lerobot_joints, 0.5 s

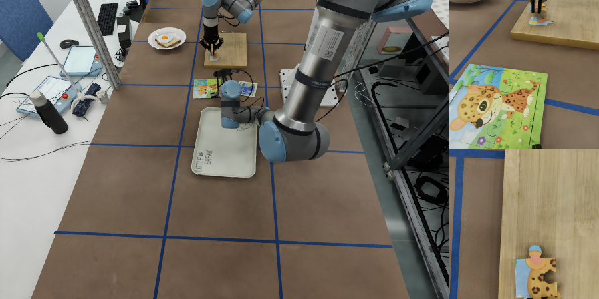R joints 38 -60 91 -83 114 148, 492 -228 50, 0 -1 -100, -100 -5 0, 11. L joints -27 -120 -70 -169 -106 -10, 432 76 19, 18 -67 -72, -97 -25 -1, 0. Camera 375 1115 984, 3 -59 -81, -100 -3 -1
{"right_j1.pos": 38.2, "right_j2.pos": -60.0, "right_j3.pos": 90.8, "right_j4.pos": -82.9, "right_j5.pos": 114.1, "right_j6.pos": 148.4, "right_grip.pos": 12, "left_j1.pos": -27.3, "left_j2.pos": -119.7, "left_j3.pos": -70.1, "left_j4.pos": -169.1, "left_j5.pos": -105.9, "left_j6.pos": -10.1, "left_grip.pos": 0}

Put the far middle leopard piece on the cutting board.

{"right_j1.pos": 38.3, "right_j2.pos": -63.1, "right_j3.pos": 90.8, "right_j4.pos": -79.8, "right_j5.pos": 114.2, "right_j6.pos": 148.3, "right_grip.pos": 3, "left_j1.pos": -27.3, "left_j2.pos": -119.6, "left_j3.pos": -70.2, "left_j4.pos": -168.8, "left_j5.pos": -106.0, "left_j6.pos": -10.2, "left_grip.pos": 0}
